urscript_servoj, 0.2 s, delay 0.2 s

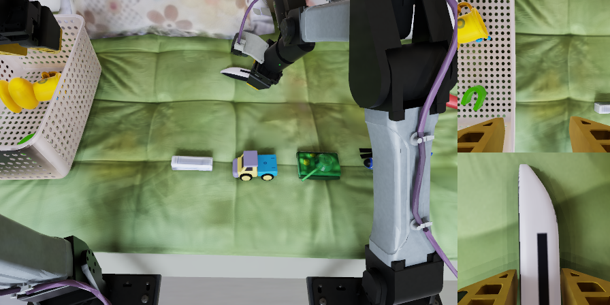R joints 13 132 97 -27 -23 -58, 511 -45 21, 34 48 -81, 93 -28 22, 26. L joints 18 85 94 -77 10 14, 309 300 257, 41 -5 -91, 2 -100 7, 42. Camera -76 1 547, 56 2 -83, 2 -100 -1
servoj([0.2264, 2.3053, 1.6960, -0.4688, -0.4056, -1.0146]) # right
rq_move(182) # right
servoj([0.3093, 1.4756, 1.6418, -1.3481, 0.1721, 0.2428]) # left
rq_move(141) # left

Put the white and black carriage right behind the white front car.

servoj([0.2539, 2.1561, 1.5960, -0.4465, -0.3888, -1.0372]) # right
rq_move(196) # right
servoj([0.2684, 1.5199, 1.6448, -1.3521, 0.2157, 0.4193]) # left
rq_move(111) # left
